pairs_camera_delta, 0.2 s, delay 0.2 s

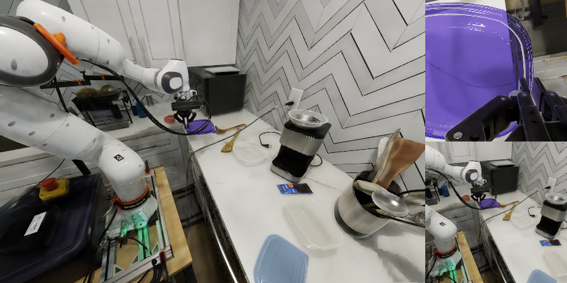R -155 -91 804, 2 82 58, -98 13 -16, 11. Camera 508, -2 -82 -58

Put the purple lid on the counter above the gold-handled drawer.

position x=-18 y=-27 z=+125 rotation rx=-0.5 ry=+3.8 rz=+3.2 grip=-11
